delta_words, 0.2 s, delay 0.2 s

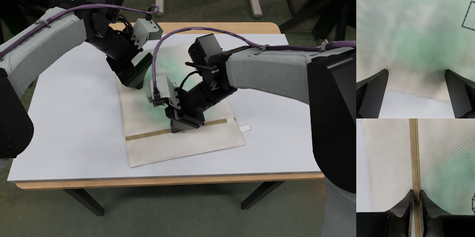R 9 548 307, -68 72 -12, -16 2 99, 10. L -106 541 473, 49 84 25, 49 -3 -87, 87. Camera 589, 3 85 52, 100 -4 0

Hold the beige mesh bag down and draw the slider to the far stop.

R left 67 near 15 tipnear 1 cw 1 tipleft 1 close 1 L left 1 down 13 near 5 tipnear 1 tipleft 1
